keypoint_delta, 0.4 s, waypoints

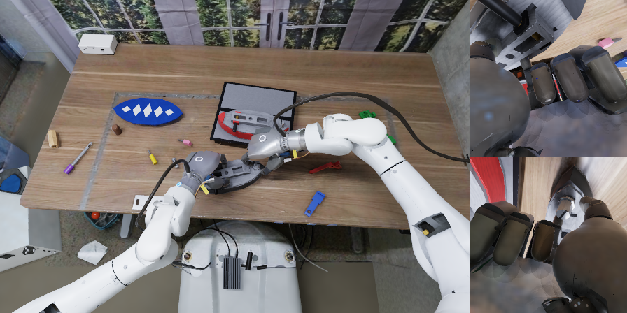R 57 792 333, -1 100 0, 81 1 -58, 28, tips -67 -145 227, -65 -182 227, -31 -144 132, -12 -150 120, 3 -158 114. L -46 797 313, 26 96 6, -21 0 98, 28, tips -67 146 221, -66 184 222, -29 146 128, -12 151 120, 5 160 111. Camera 855, -1 91 42, 100 2 0

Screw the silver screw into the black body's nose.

R499495507522500477482499520t504493498i503506498r500500500 L500500500506500473494500528t500500500r500500500
